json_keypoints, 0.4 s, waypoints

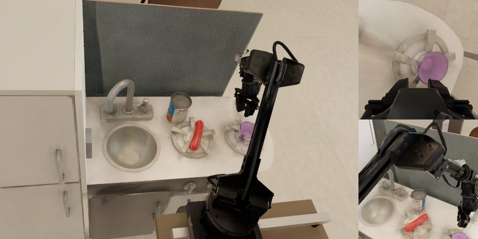R 346 -189 85, -38 -13 -92, -86 -30 40, 31. Camera -196 252 768, 58 -26 -77, -17 -97 20
{"arm": {"points": [392.1, -173.4, 195.3, 368.5, -181.4, 75.2, 324.5, -196.9, 95.7]}}

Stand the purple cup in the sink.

{"arm": {"points": [369.2, -183.1, 155.8, 344.5, -190.9, 36.0, 301.8, -206.0, 56.1]}}
